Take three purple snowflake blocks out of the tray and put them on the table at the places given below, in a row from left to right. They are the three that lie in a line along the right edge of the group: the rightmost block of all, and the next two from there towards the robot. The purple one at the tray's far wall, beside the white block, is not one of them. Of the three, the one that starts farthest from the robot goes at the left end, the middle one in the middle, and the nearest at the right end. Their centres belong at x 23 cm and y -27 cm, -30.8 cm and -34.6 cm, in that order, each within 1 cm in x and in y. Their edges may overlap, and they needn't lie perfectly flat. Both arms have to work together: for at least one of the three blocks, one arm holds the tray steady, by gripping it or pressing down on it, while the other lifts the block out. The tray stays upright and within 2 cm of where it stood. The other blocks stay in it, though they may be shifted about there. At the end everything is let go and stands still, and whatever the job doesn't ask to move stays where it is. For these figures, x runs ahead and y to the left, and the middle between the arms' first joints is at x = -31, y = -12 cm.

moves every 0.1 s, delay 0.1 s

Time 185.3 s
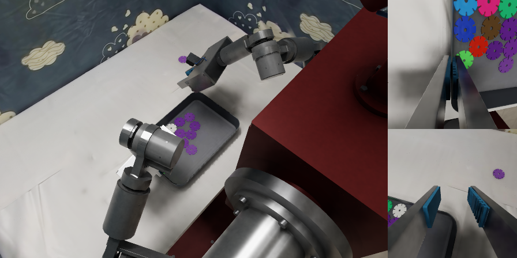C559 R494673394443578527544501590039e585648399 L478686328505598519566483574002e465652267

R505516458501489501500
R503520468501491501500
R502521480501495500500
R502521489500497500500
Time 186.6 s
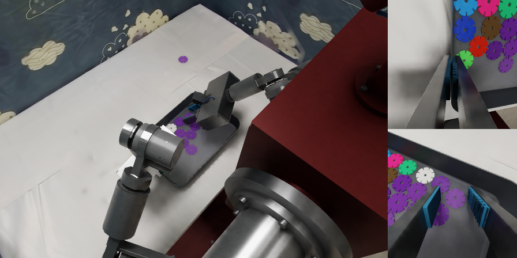C559 R496687374438577517527500596039e593654392 L478686328505598519566483574002e465652267

R498501501
R500502501
R500503500
R500503500
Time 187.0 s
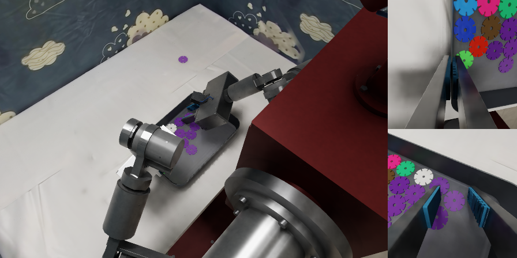C559 R496687375438577517527500596039e593654392 L478686328505598519566483574002e465652267

R500503500
R500504500
R500503500
R500503500
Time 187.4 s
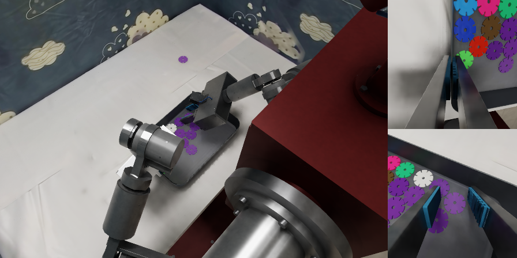C559 R495688375438576517527501596039e593654392 L478686328505598519566483574002e465652267

R500504500
R501503501
R500500500
R500500500
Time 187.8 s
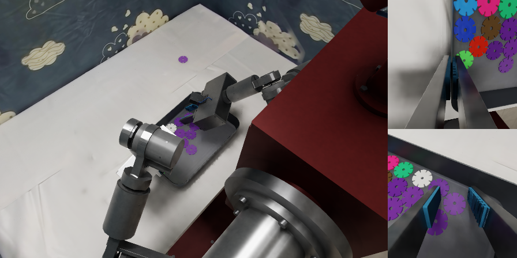C559 R494688375437576517527501596039e594654392 L478686328505598519565483574002e465652267

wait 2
R500501500500500500495
R500501500500500500495
R500500500500500500492
R500500500500500500492
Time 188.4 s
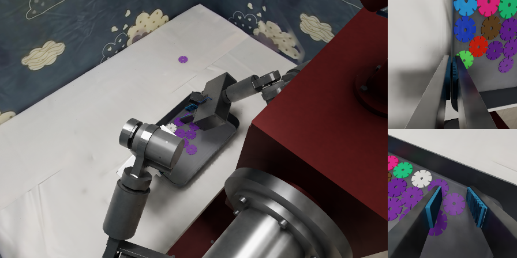C559 R494688375437576517527501596033e594654392 L478686328505598519565483574002e465652267

R500500500500500500492
R500500500500500500492
R500501500500500500492
R500500500500500500495
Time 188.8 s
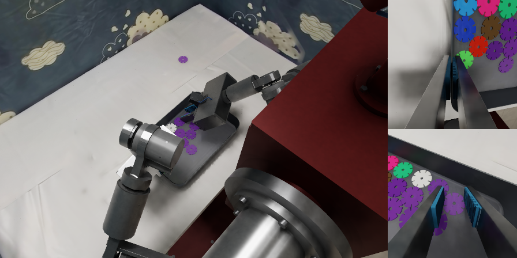C559 R494688375437576517527501596028e594654392 L478686328505598519565483574002e465652267

R500500500500500500495
R500500500500500500506
hold
hold
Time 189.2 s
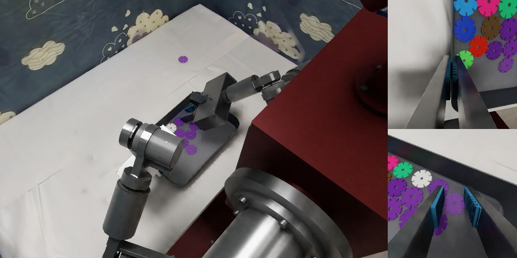C559 R494688375437576517527501596028e594654392 L478686328505598519565483574002e465652267

hold
R500495500
R500490500
R500481502
R499473503
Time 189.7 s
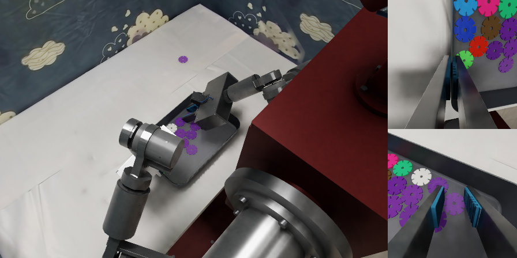C559 R496687375439577517527500596028e592654392 L478686328505598519566483573002e465652267

R495466510500501500500
R492461516
R488465526500503501500
R485473534500504501500e483488509
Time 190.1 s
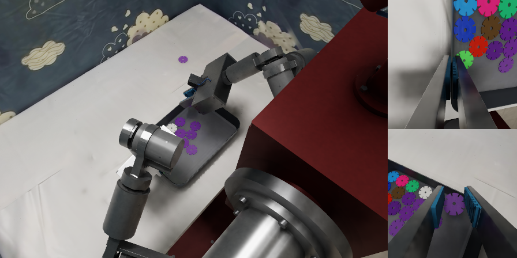C559 R493673381439577519529500596028e585650395 L478686328505598519566483573002e465652267

R484485541500505500500e490490510
R483495542500505500500
R483504543500505500500
R483511543500505500500
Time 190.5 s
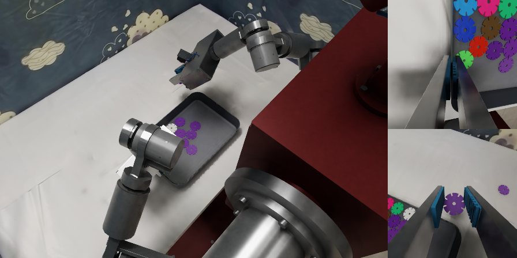C559 R486668397440577523536500593028e581646400 L478686328505598519566483573002e465652267

R484518541501504500500
R485522538501504500500
R488524531500504500500
R491525525
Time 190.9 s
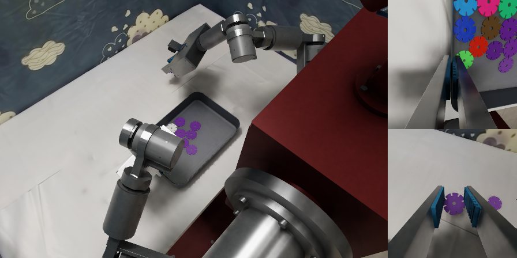C559 R479676414442577527541500591028e581644403 L478686328505598519566483573002e465652267

R494523516500501500500
R496521510e502505493
R498514505e502505493
R500510501
